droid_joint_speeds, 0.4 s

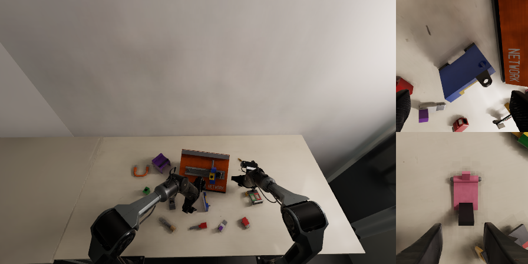R joints 16 103 -57 -12 33 35, 366 -240 59, 31 -5 -95, -21 -98 -1, 41. L joints -39 102 -66 -24 44 -86, 266 10 111, 9 -39 -92, 86 -43 26, 97. Camera -52 34 926, 67 -2 -74, -1 -100 2

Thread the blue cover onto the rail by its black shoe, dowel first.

[0.00, 0.00, 0.01, 0.00, -0.01, 0.00, 0.60, 0.09, 0.03, 0.19, -0.44, -0.19, -0.63, 0.02]
